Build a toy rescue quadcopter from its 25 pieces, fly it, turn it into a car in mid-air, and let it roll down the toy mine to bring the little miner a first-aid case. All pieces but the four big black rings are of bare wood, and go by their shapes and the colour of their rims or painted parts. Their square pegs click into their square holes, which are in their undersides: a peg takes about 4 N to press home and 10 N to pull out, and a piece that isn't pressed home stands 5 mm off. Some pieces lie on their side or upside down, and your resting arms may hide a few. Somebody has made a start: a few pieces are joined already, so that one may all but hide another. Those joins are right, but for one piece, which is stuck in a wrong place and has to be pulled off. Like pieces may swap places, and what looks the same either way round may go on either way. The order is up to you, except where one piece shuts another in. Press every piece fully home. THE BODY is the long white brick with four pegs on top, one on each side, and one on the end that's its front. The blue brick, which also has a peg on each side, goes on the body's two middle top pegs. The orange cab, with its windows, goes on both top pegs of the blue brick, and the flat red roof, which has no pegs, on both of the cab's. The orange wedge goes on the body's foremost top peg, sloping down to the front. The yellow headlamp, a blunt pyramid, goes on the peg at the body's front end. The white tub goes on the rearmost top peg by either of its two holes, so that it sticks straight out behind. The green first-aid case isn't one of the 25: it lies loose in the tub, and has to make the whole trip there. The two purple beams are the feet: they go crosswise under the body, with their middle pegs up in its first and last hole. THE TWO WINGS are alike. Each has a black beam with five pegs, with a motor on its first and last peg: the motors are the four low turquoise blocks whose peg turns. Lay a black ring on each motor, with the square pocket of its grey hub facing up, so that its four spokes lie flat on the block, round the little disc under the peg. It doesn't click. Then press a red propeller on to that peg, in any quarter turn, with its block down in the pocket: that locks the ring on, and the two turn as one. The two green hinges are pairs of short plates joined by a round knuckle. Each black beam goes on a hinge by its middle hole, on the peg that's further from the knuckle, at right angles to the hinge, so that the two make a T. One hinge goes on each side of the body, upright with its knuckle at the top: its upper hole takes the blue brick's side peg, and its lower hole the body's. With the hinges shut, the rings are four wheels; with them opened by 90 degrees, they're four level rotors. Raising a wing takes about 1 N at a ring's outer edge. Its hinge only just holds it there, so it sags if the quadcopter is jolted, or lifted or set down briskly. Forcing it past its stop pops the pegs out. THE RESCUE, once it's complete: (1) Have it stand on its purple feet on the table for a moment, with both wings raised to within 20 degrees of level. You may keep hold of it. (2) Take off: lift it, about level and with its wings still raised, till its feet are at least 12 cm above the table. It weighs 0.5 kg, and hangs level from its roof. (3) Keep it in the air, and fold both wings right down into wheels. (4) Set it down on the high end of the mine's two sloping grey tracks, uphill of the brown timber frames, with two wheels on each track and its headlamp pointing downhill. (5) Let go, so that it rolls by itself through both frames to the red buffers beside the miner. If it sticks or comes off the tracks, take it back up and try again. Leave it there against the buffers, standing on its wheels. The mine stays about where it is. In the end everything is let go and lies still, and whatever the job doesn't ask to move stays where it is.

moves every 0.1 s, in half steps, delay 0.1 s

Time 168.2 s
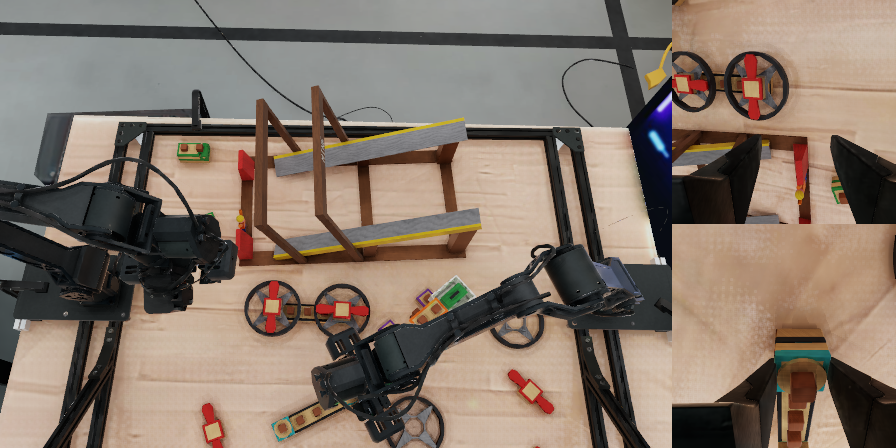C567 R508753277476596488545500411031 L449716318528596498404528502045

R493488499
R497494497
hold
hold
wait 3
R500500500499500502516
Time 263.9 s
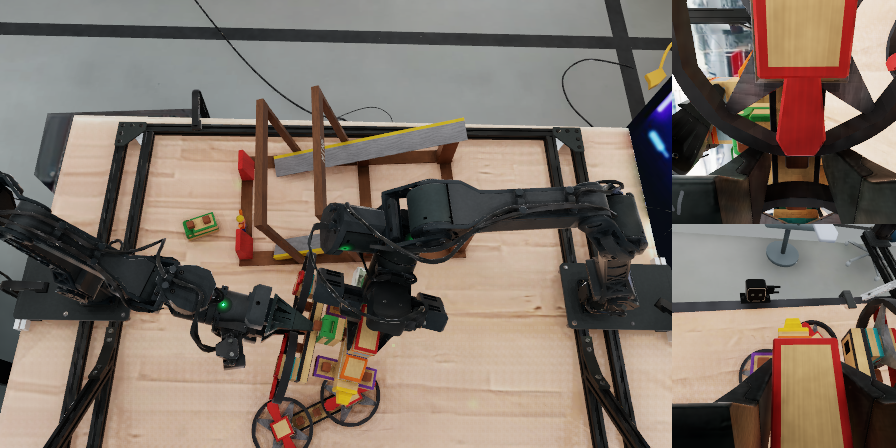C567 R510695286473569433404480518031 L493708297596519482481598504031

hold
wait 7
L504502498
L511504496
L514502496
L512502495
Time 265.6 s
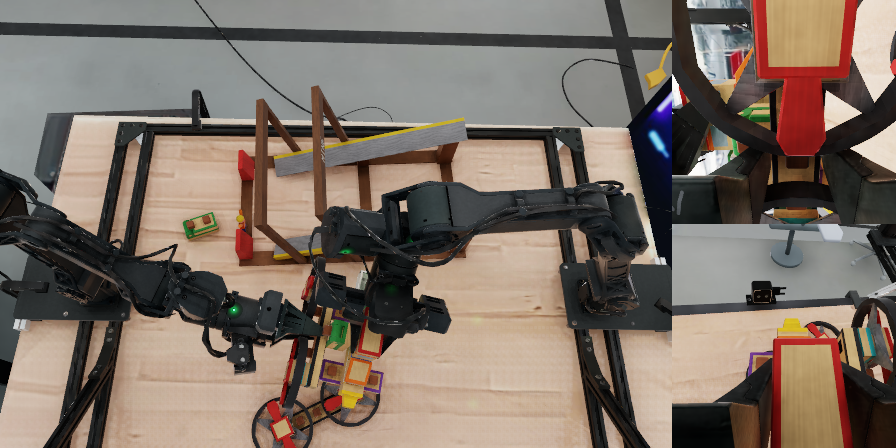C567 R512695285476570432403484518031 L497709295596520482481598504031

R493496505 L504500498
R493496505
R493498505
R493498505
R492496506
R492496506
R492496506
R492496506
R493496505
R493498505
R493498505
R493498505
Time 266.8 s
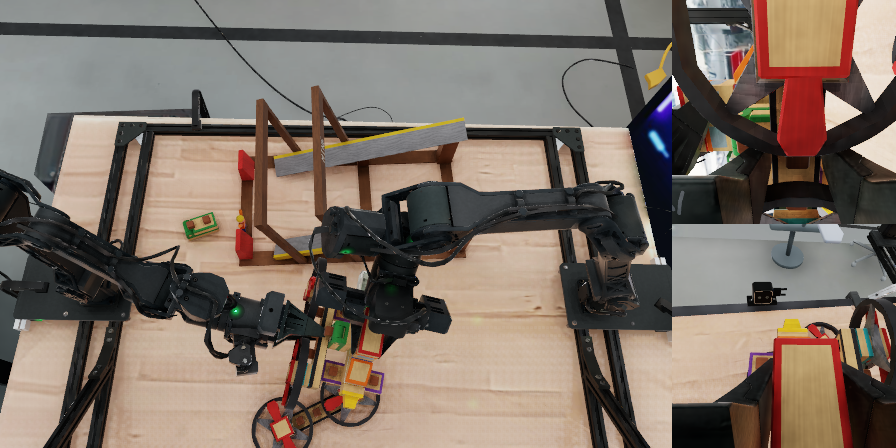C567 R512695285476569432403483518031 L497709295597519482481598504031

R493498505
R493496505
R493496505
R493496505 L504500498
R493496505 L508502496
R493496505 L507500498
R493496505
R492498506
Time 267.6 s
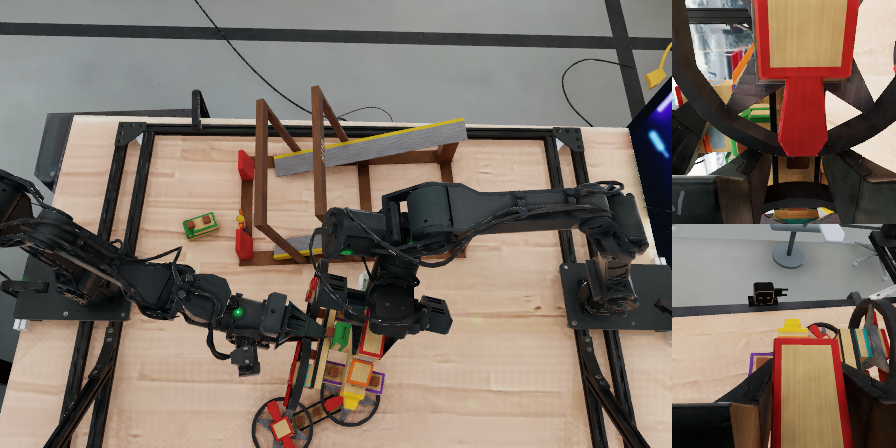C567 R513695285476569432403484518031 L498709295596519482481598504031

R491496505
R492496506
R492494506
R491498508
R492496506
R492496506
R492496506
R492496506
R491498505
R492496506 L497498500
R492498506 L495496503
R491498505 L492496504
R493498505 L492496504
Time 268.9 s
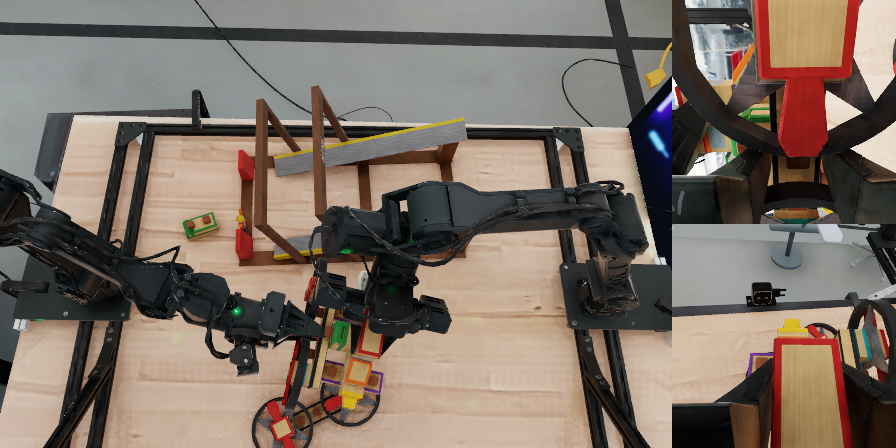C567 R512695285475569432403483518031 L497709295596519482481598504031

R495498503 L492496506
R496500505 L491496505
R496500505 L495500503
hold
hold
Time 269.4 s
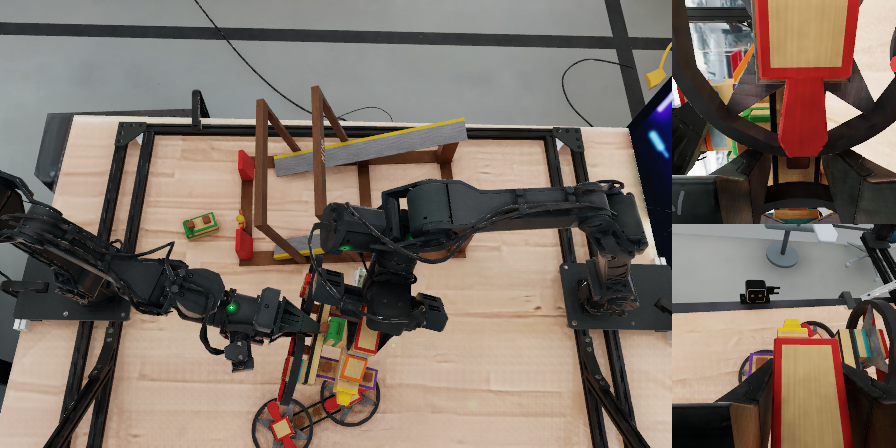C567 R511695286473569433404480518031 L496708296596520482481598504031

hold
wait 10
L500500500500500500514
L500502500499498502507
hold
hold
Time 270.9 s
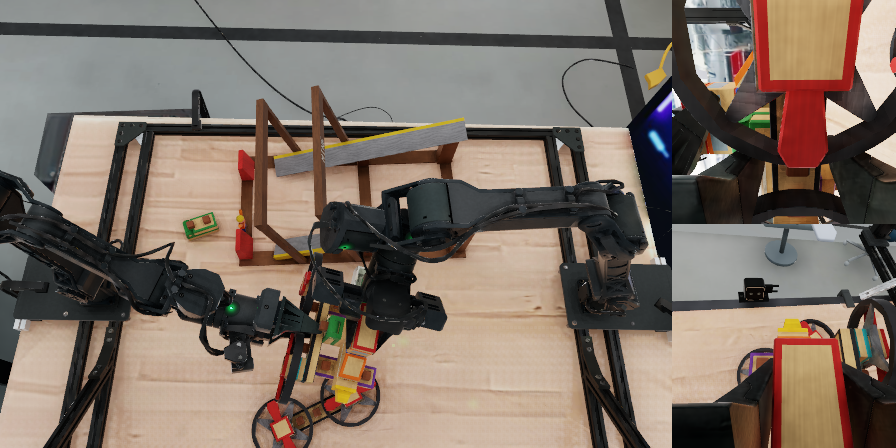C567 R510695286473570433404480519031 L496708296596520483481598504038

hold
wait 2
L482496503
L464494509
L445498507505502504500
L438498506505502507500
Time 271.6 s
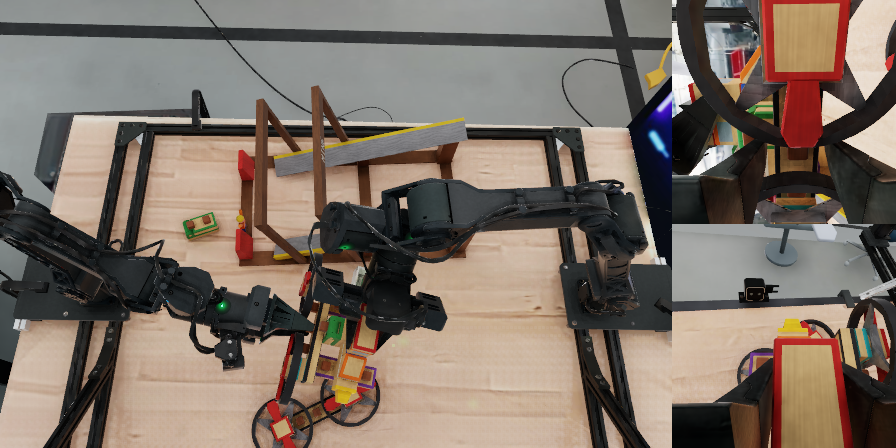C567 R510695286473570433404480519031 L490707297596520483481598504038

R526500516 L461498504503502505500
R550500534501498498490 L486500501
R558500543
R558500540 L502508494508504506508
R561502540 L506518487514506514508
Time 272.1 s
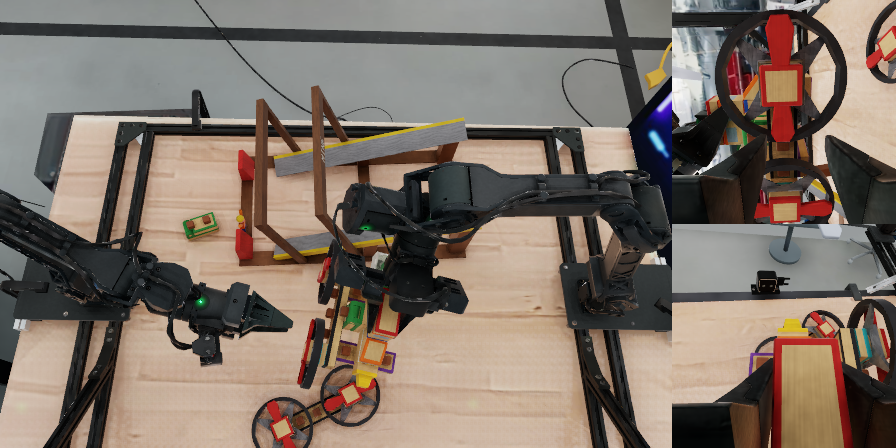C567 R521695294474570433404481518031 L485707297595524482477597507040

R558502540 L506520484517506520506
R559502538 L505522481517508520500
R559500541 L508522484519508521500
R558500540 L508522484517510520500
R558500540 L507522482517510520500
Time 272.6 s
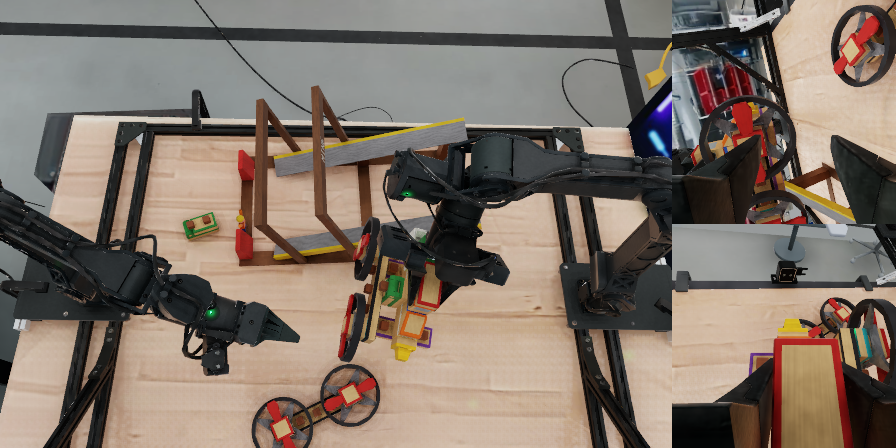C567 R535694304473569433404480518031 L486713293588543481462589524045

R561502540501500498490 L505524481517510520500
R559502538 L507520482517510520500
R535500524 L509524479521512522500
R511500509 L510528475522516526500
L509534474524518530500
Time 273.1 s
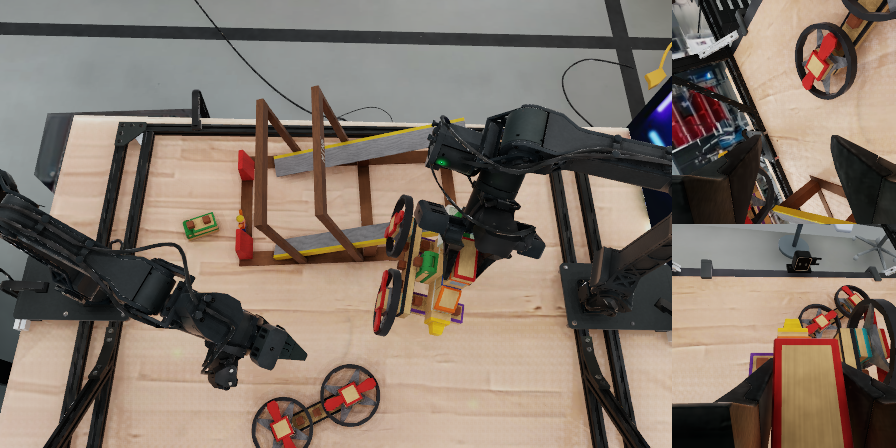C567 R546694311473570433404480517031 L488719288576562481449575542045

L509534474524518530500
L510532475523518529500
L510530475521518528500
L509532474521518531500
L509532474521520531500
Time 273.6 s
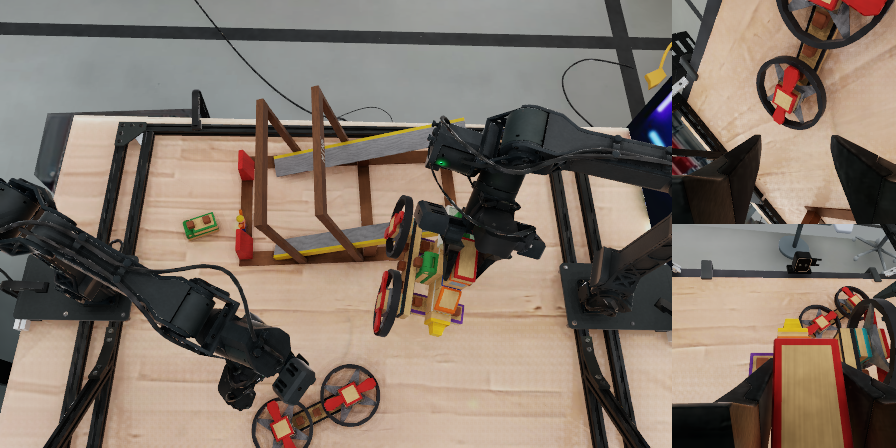C567 R546694311473570433404480517031 L490727282554583485441550563045

L509532474519520531500
L510532475519520531500
L509532474519520531500
L509532474519522531500
L509528479515520528500
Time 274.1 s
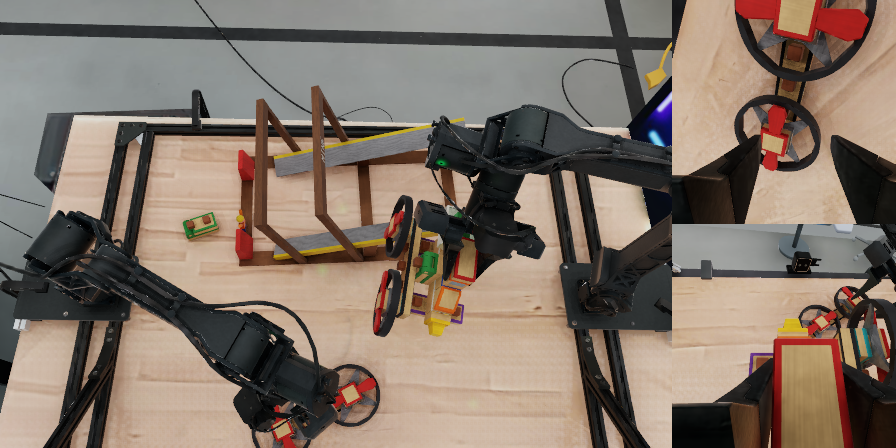C567 R546694311473570433404480517031 L493735276527596492444522579045

L508524481511516525500
L506518484510514519500
L503512490507508511500
L500508490504506508500
L502510491502506510500
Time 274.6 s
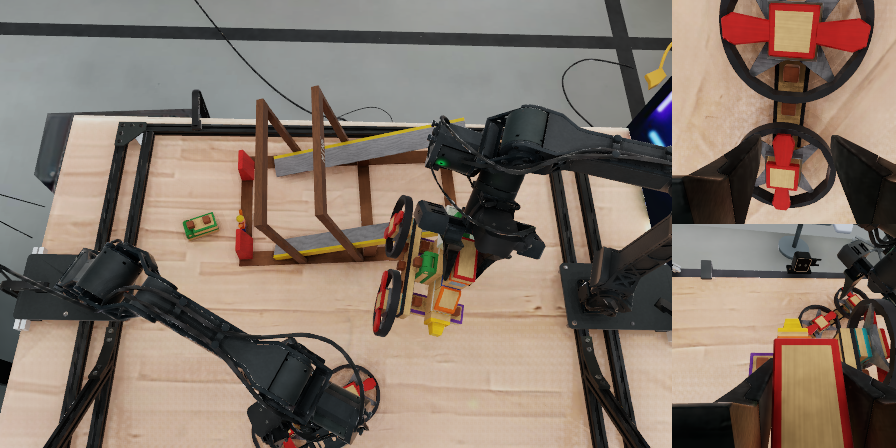C567 R546694311473570433404480517031 L494740272512599497450509586045

L504508493504506511500
L501508493505506509500
L501508493504506508500
L502508494504506508500
L502510494504506508500
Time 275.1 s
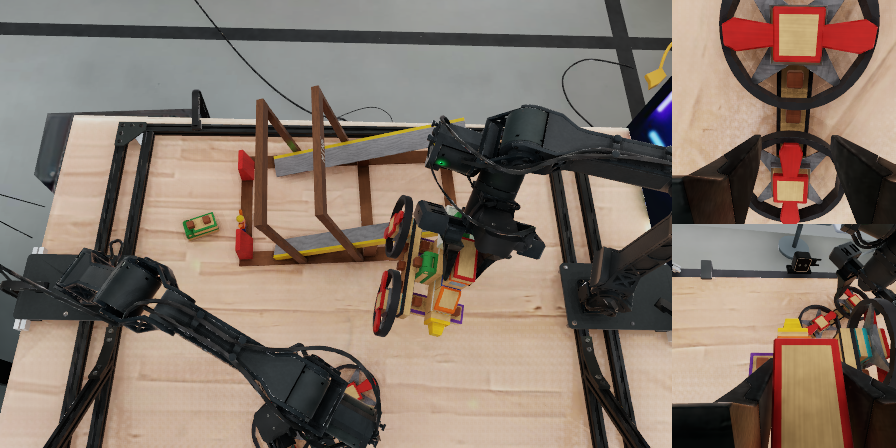C567 R546694311473570433404480517031 L494742271503600500453502588045

L503506497502504504500
hold
hold
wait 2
R517498514516502500490 L498518499
R535496529528504500490 L498536499
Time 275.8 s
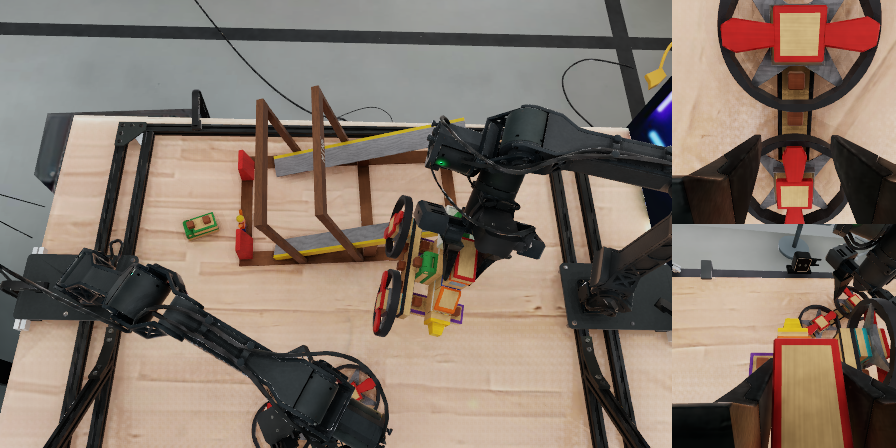C567 R547694312473571435404479517031 L495743271501600500455500589045

R543496538537506499490 L497546497500500503500
R544496541537506499490 L498548499
R524498525523504501490 L496548502
R509500508507500501490 L497546500
L499528502
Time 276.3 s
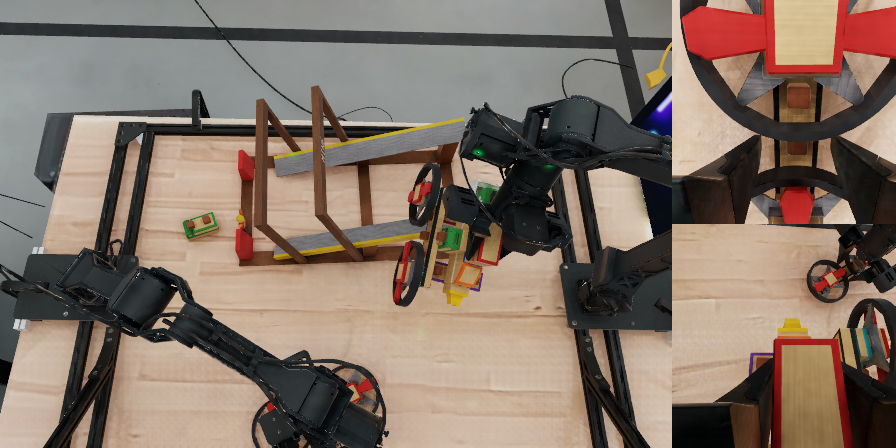C567 R554693319471584454404476515031 L494754270500600500455500589045

L499510502
L500500500500502500467
L498500499500502500467
L498500499500500500478
L500500500500500500483
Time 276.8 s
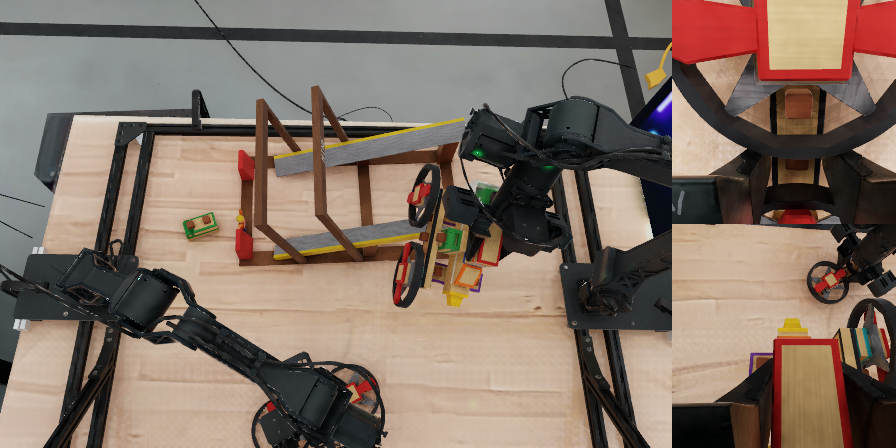C567 R554693319471584453404475515031 L494756271500600501455500589031

L500500500500500500483
L500500500500500500483
L496474499
L493448499
L472442490
L452450486
L443458481
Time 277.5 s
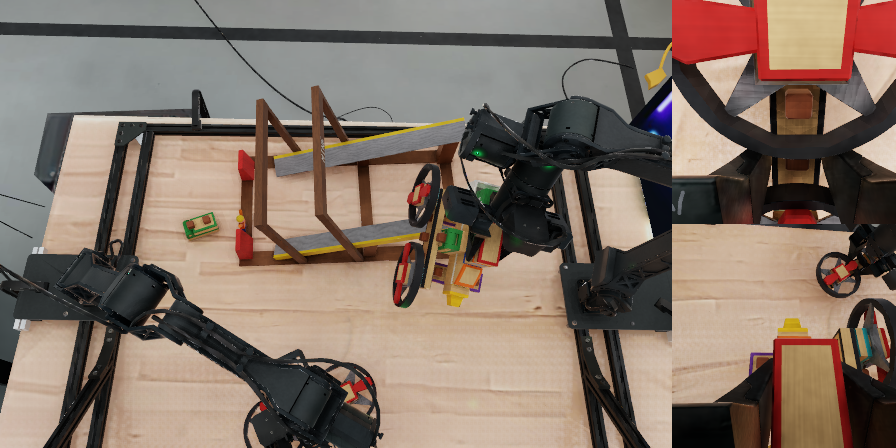C567 R554693319471584453404475515031 L489746269500600500455500589031

L445464507500488500490
L446470531500478497490
L462484531501482498490
L471492541501480496490
L468492554501476493490
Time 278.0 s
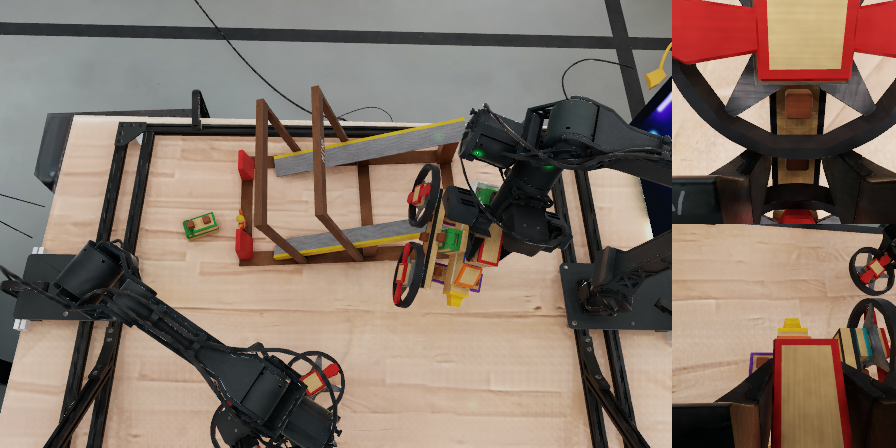C567 R554693319471584453404475515031 L478739273502600501445501584031

L470494555502474494490
L471492554502474494490
L467492561502472494490
L468496557501474496490
L471494554501474493490
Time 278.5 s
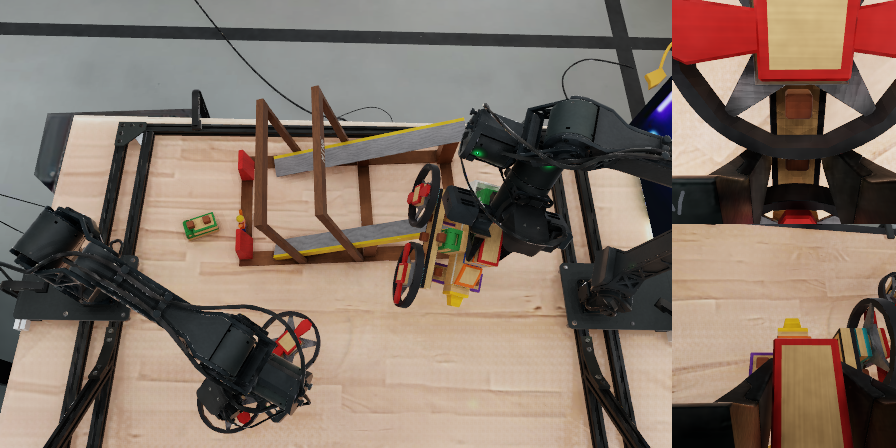C567 R554693319471584453404475515031 L470737288507600504426503568031

L467492559502472494490
L468492554501474496490
L470492555502474494490
L466494560502472494490
L470496555502476494490
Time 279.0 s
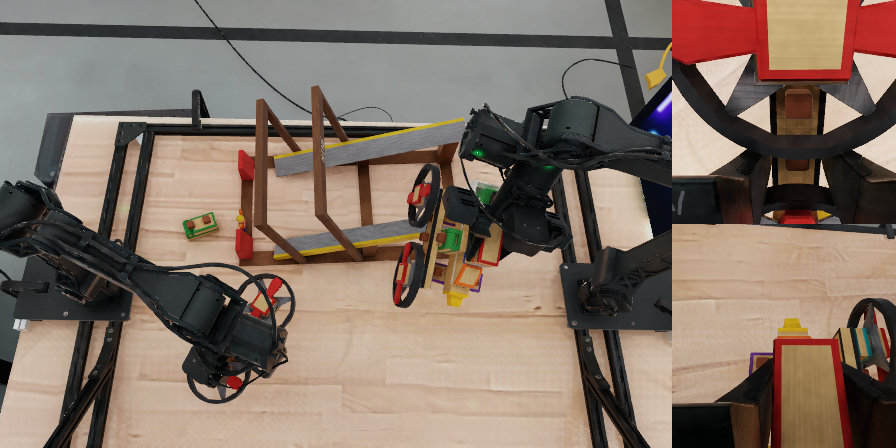C567 R554693319471584453404475515031 L462734302512599507413506550031

L470494555502474494490
L466492560502472494490
L468494554503474497490
L470494555504474495490
L466494560502472494490
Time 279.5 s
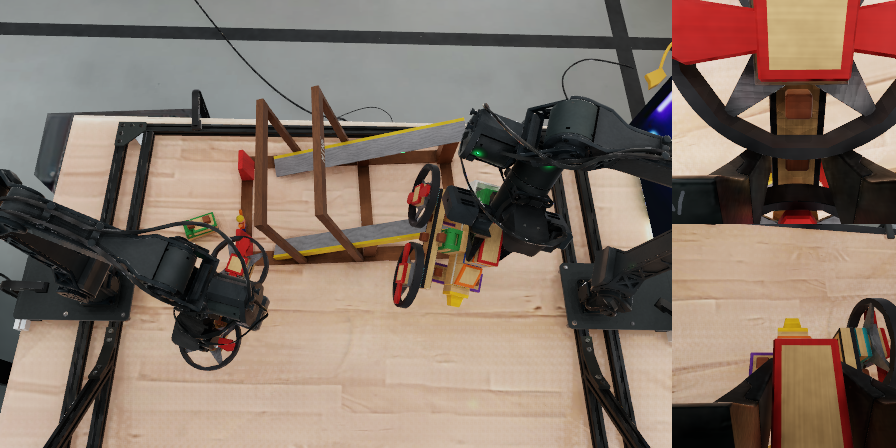C567 R554693319471584453404475515031 L454732315515598512405510530031

L468494557502474494490
L468494557504474495490
L466492560504472495490
L470494555502474494490
L468494554502474494490
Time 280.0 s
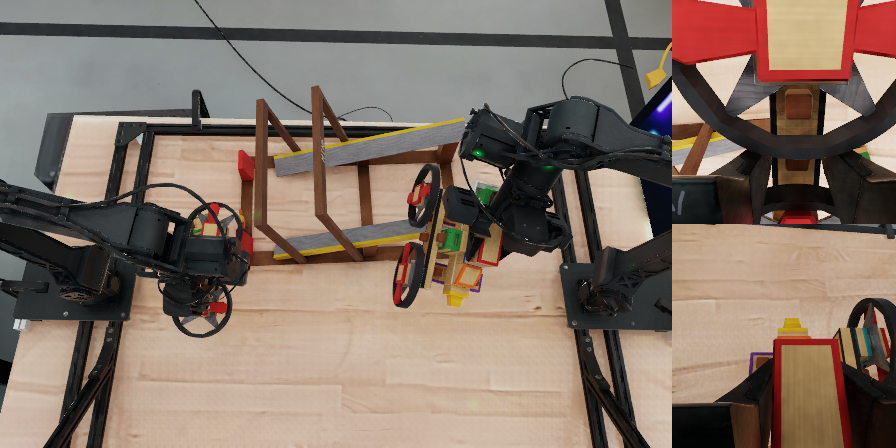C567 R554693319471584453404475515031 L446730330516597518401515506031

L466494560502472494490
L470494555503476497490
L465502552498474499490
L458508554494472501490
L471508535496482502490
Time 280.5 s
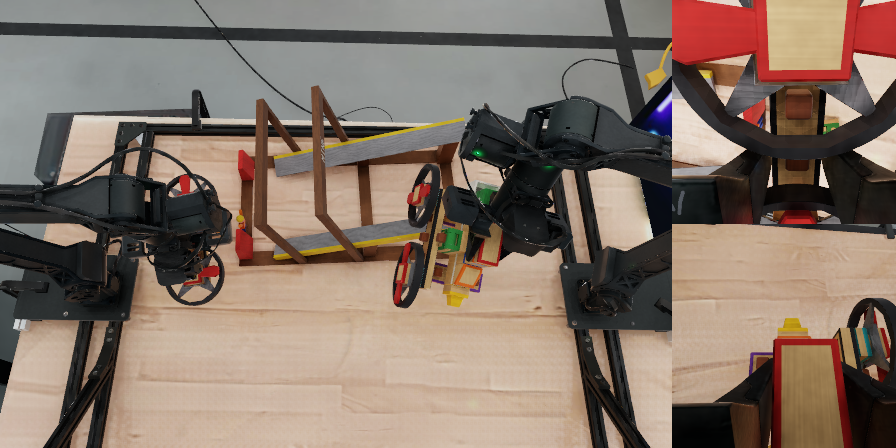C567 R554693319471584453404475515031 L437729343514597521403518483031

L474514522489486507490
L467526522481482510490
L464538528474480515490
L474538525474484515490
L504530539480488512490
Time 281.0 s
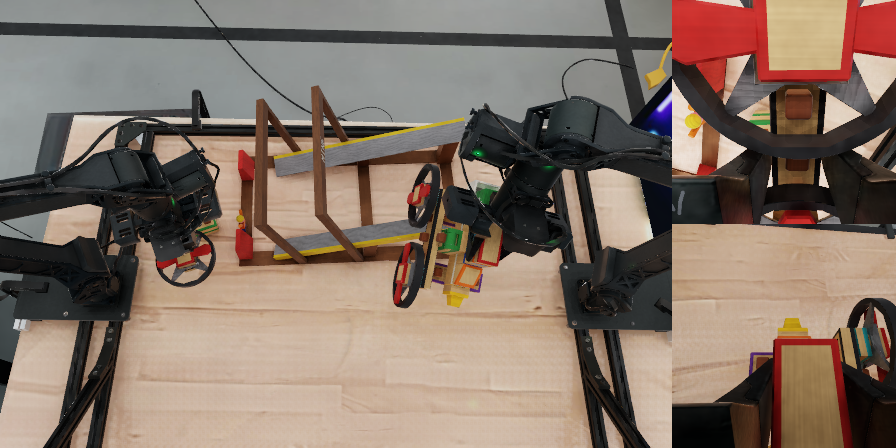C567 R554693319471584453404475515031 L430736349502600507406505467031

L526520550488492505490
L528510541494498501490
L526506532
L527502527
L525502529
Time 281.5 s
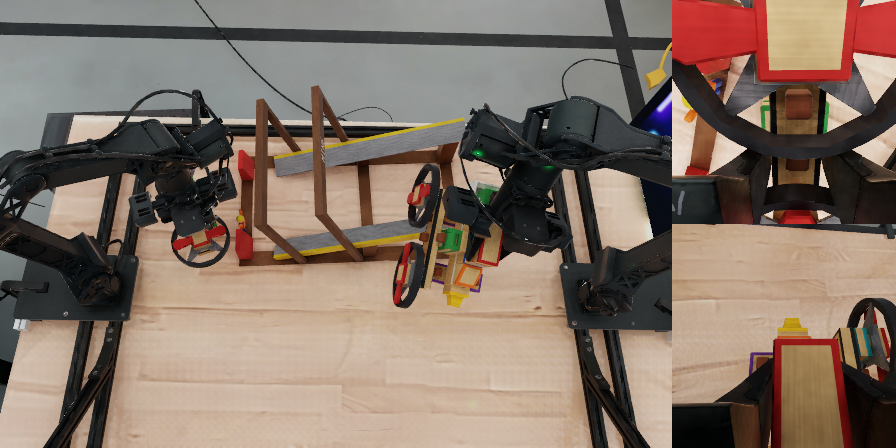C567 R554693319471584453404475515031 L436739358500600501407500464031

L522502523
L517500517
L514500514
L510502510
L508502509
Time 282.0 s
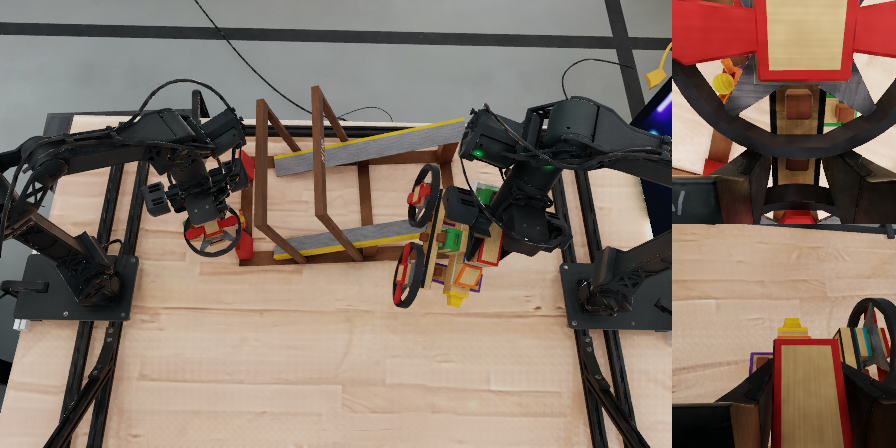C567 R554693319471584453404475515031 L440739363500600501407500464031

L506502508
L508502506
L508500509
L508500509
L505500504
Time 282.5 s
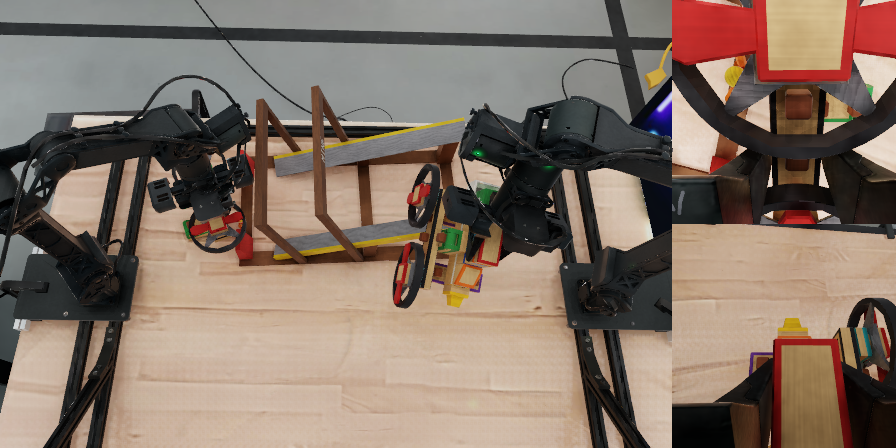C567 R554693319471584453404475515031 L441740364500600500407500464031

hold
hold
hold
L494510492
L487516484
L484518482
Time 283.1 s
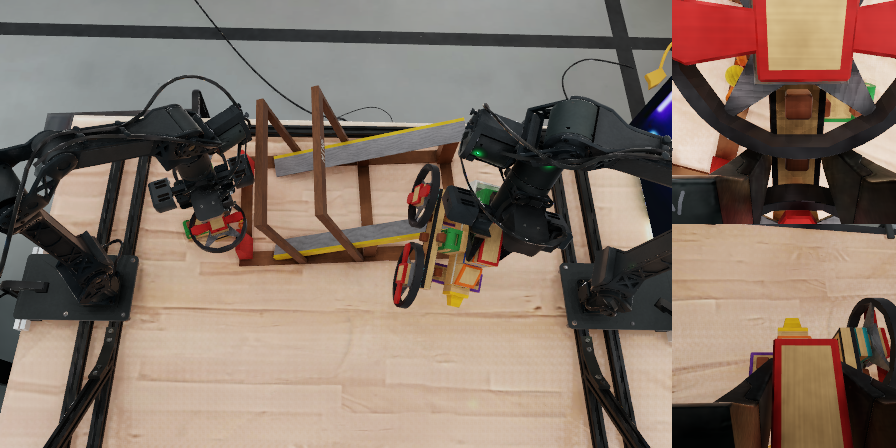C567 R554693319471584453404475515031 L441741363500600500407500464031

L493508489
L495508491
L494506492
L492508491
L494508492
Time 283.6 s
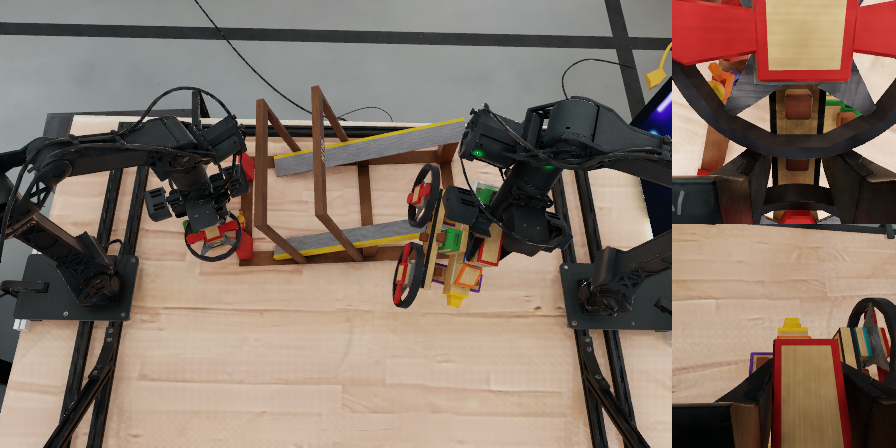C567 R554693319471584453404475515031 L439743361500600500407500464031

L495508493
L495506493502498501490
L495506493
L494504495
L497502497
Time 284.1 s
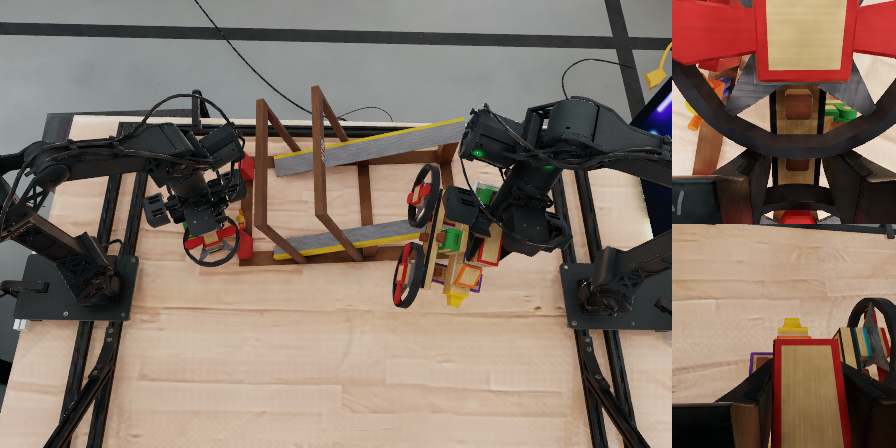C567 R554693319471584453404475515031 L438745359500600501407500463031

hold
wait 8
L499504502
L500508503500502500490
L499508502
L500510500
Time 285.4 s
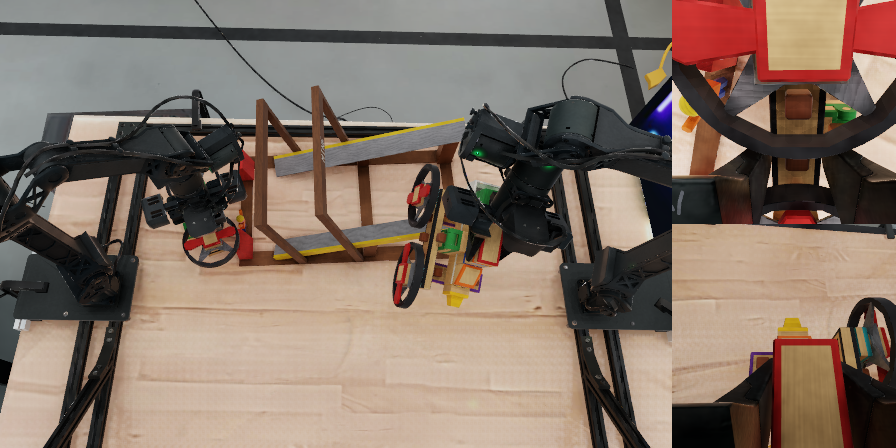C567 R554693319471584453404475515031 L437746359500600501407500464031

L500510500
L500510500
L498506499
hold
hold
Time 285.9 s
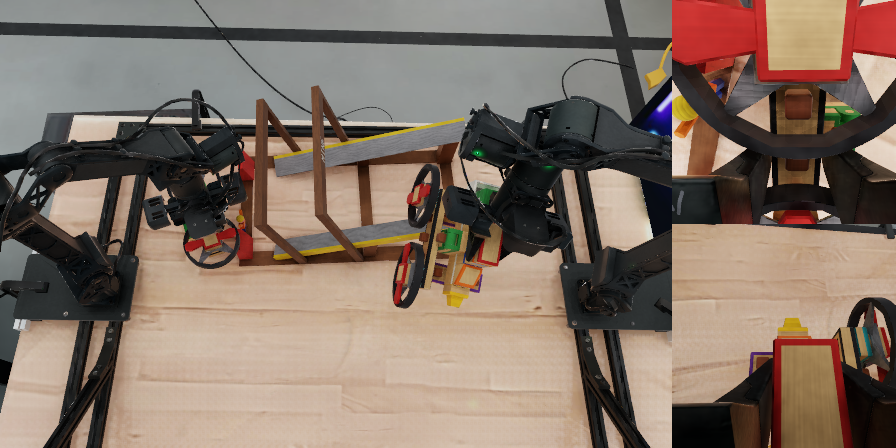C567 R554693319471584453404475515031 L437747359500600501407500464031

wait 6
L498506499
L498508499
L498510499
L499506502
L498504499
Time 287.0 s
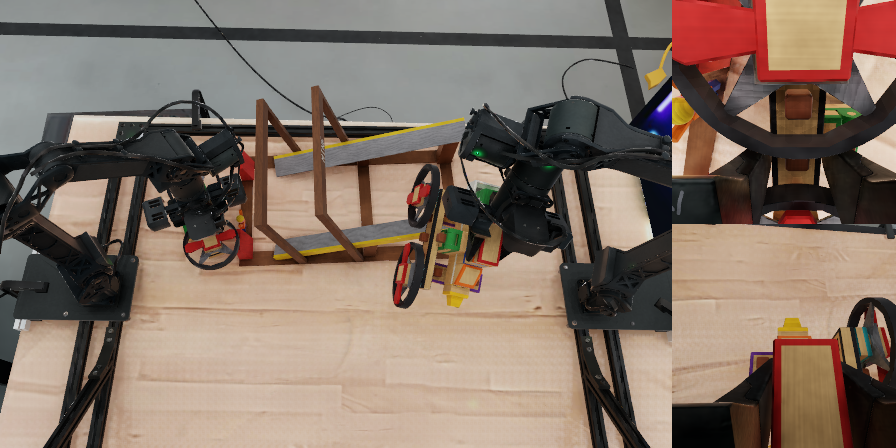C567 R554693319471584453404475515031 L437748359500600501407500464031

L497504497
L500498500
L502494504
L505496504
L503496503
L503498503
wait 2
R488498505508512496490 L502470501
R475494511518524494490 L501444498
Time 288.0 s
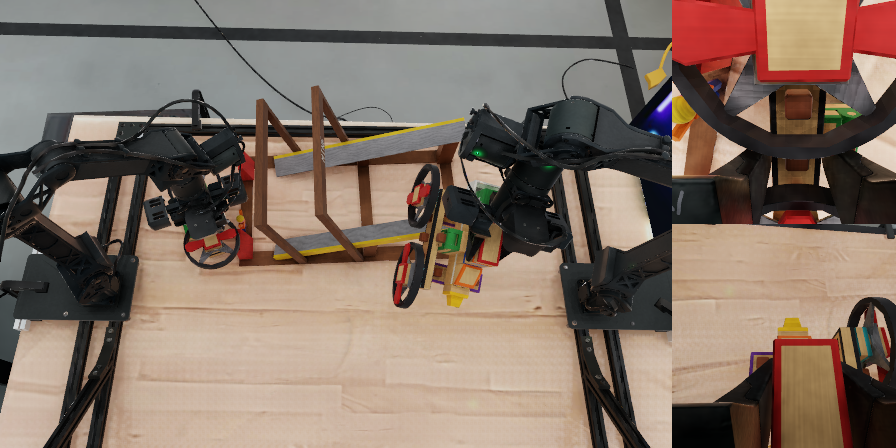C567 R554693319471585455404475515031 L438747360500600501407500464031

R474492512519526495490 L507428495506500492490
R478496511517522496490 L509428489510500488490
R481496510514520496490 L515426489513498485490
R486498507508514496490 L508452494509498489490
R495498503495526493490 L508452494509498489490
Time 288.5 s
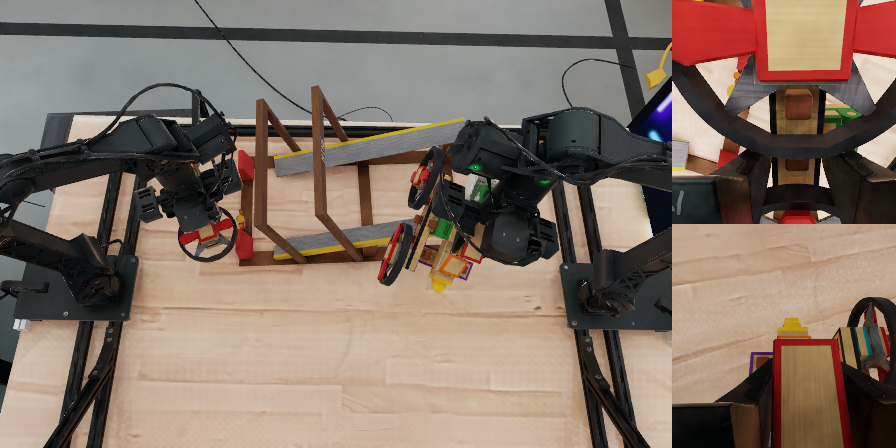C567 R548691321468591474408477530031 L439730357507599507407509463031

R499500502486540489490 L510440490511500486490
R499500502480550486490 L514424486514500483490
R500500500486534491490 L510448490507498488490
R501502498486534489490 L509448492507498488490
R502502501483544486490 L510436490508498484490
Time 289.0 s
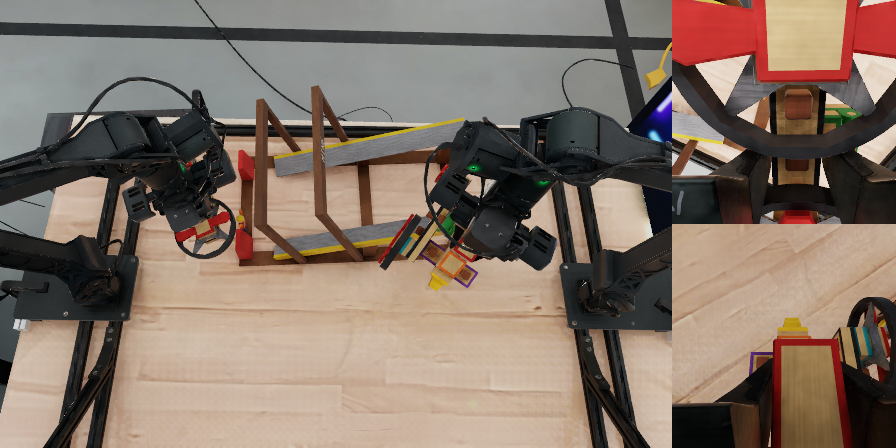C567 R548691322468591474420489559031 L442717355517597516409522464031

R499500502480552486490 L513424487511500480490
R500500500488536490490 L509446492509498486490
R500502500488534490490 L509448492506498487490
R502502501485542487490 L512438489507498482490
R502502501479552485490 L513424487508500478490
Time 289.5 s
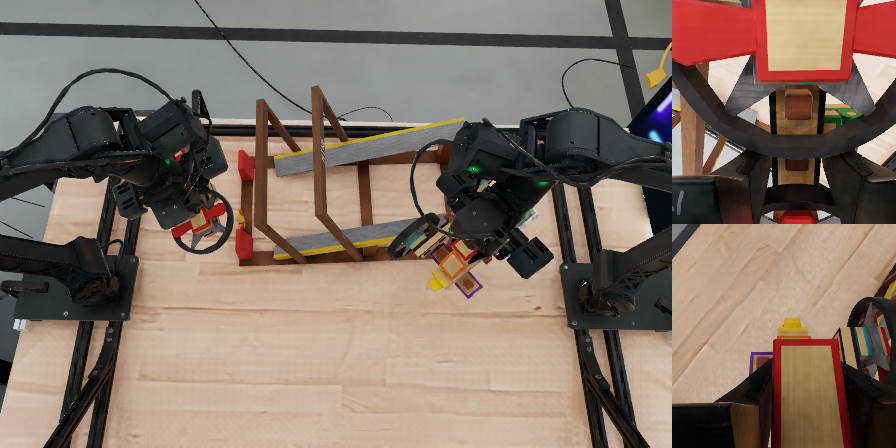C567 R548691321468591474444504583031 L444703353528593522413534465031

R500500500485536490490 L509446489504500485490
R500502500486536489490 L508448491504498485490
R500502500485542487490 L512436489504498483490
R502500501480552486490 L513424487507500479490
R500502500485534490490 L508446491504500485490
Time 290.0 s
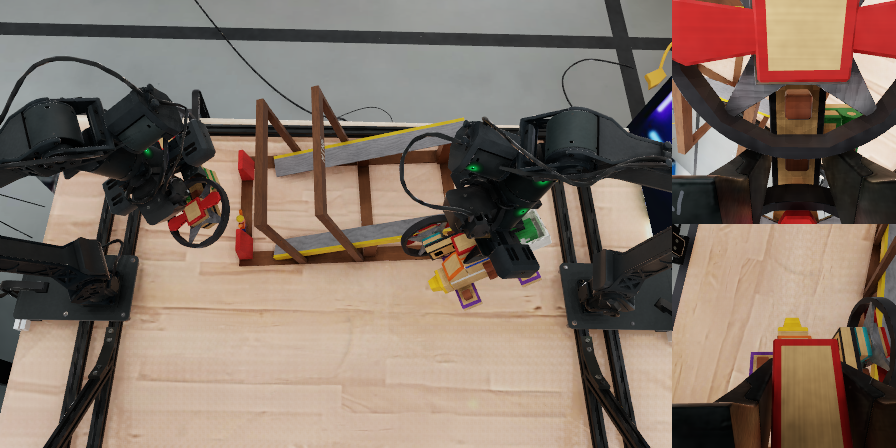C567 R548691321468591474485522596031 L448686350543586527420550467031

R491500505500526497490 L504476495483462480490
R480500509513526500490 L503496500458424473490
R474498512516532503490 L500500500446406468490
R473498514515532507490 L502498501446406468490
R471498513512532510490 L500498500446408468490
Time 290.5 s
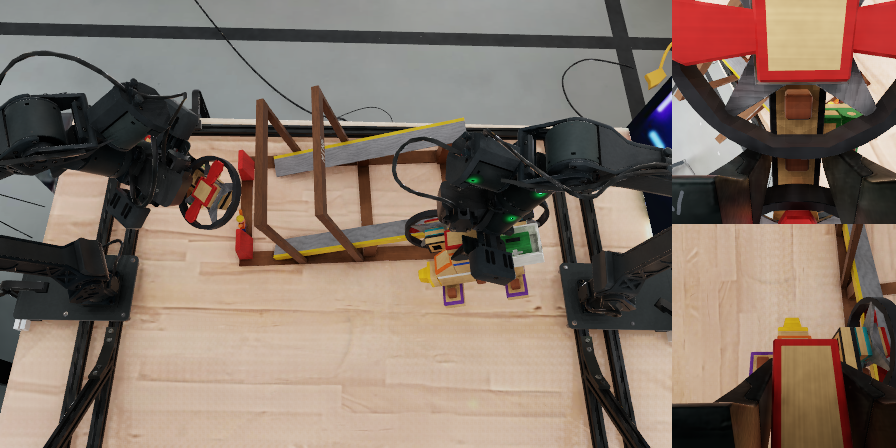C567 R544691323462592489508515598031 L448683349545585528465546418031

R473500514512534510490 L500498500447408467490
R474500512511534512490 L500500500446408468490
R474498512510534516490 L500498500447408469490
R474500512509534518490 L502496501446406468490
R474500512505532519490 L501498498446408468490
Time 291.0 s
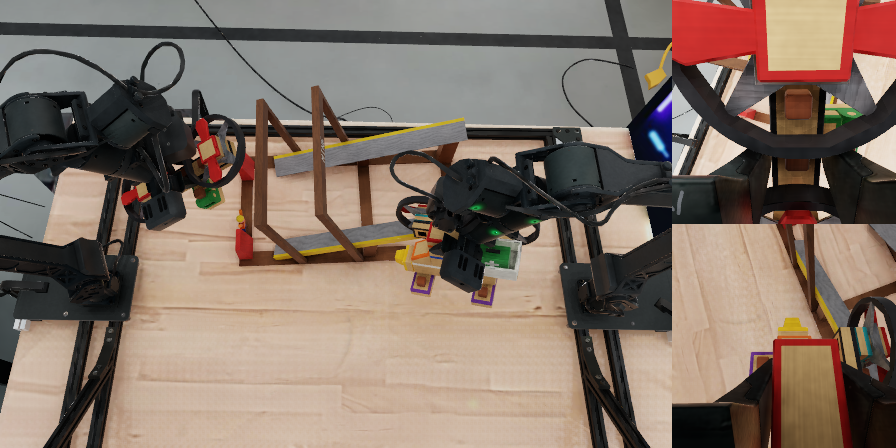C567 R537691326451587510534508594031 L448683349545585527548503412031

R475504511503532521490 L501498498447408467490
R476506514502532523490 L500498500446406468490
R477510512501530524490 L502498501446406468490
R477510512499530523490 L501498498446406468490
R477510512499528523490 L527498483472434477490
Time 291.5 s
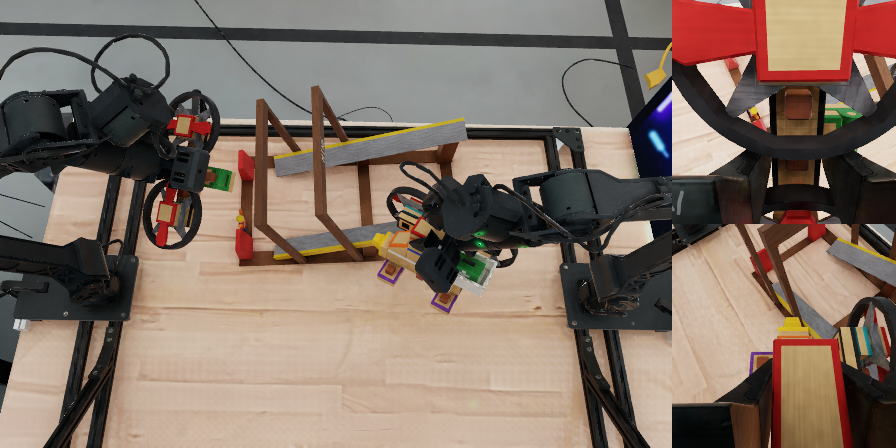C567 R530693329440576526555515582031 L448683349545585527589458483031

R477510509499528523490 L551498467498462490490
R488510505500518516490 L540496476508484496490
R496502502501508506490 L540496476508482494490
L551496467510480490490
L540498473508484494490
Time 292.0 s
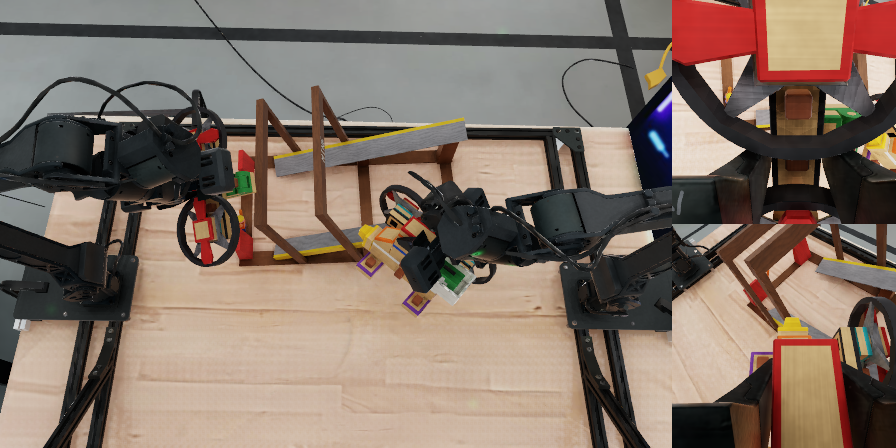C567 R527695330437569535564521574031 L460683341543581541588452503031

L540496476508484491490
L551496470510480488490
L540494473509484486490
L542496475507484485490
L552498468510484482490
